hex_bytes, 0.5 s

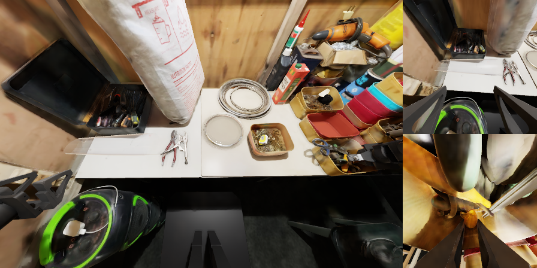R 731 534 175, 25 96 14, -5 -13 99, 24. L -396 326 62, -6 55 83, 100 0 7, 88. Base. Camera 576, 0 87 50, 100 0 0

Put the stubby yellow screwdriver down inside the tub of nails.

82E7F48208137F77DDD6B8008008008008008001DE800800800
